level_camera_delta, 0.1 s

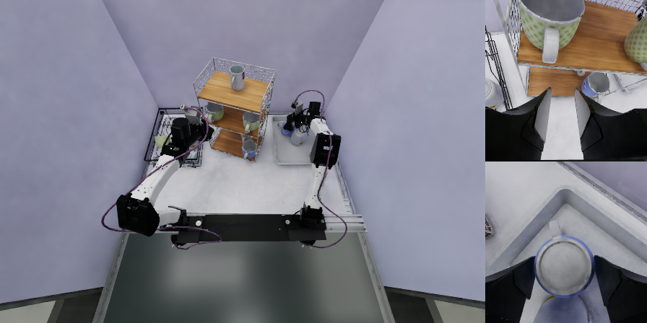R 290 871 782, -58 53 62, 75 5 66, 79. L -165 664 561, 42 27 87, 90 -22 -36, 30. Camera 956, -1 87 50, 100 1 0

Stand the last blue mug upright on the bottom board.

R491445512520498498459 L501513487491502494501
